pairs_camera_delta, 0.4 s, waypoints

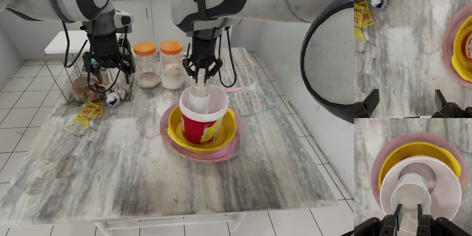R 87 -132 739, 1 71 70, 100 1 -2, 26. L -204 -116 667, 1 70 71, 100 1 -2, 88. Camera 717, -1 -70 -72

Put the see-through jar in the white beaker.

R: position x=+0 y=+14 z=+14 rotation rx=+1.0 ry=-0.2 rz=+0.1 grip=+40 | L: position x=+0 y=+0 z=+0 rotation rx=+0.0 ry=+0.1 rz=+0.1 grip=+1
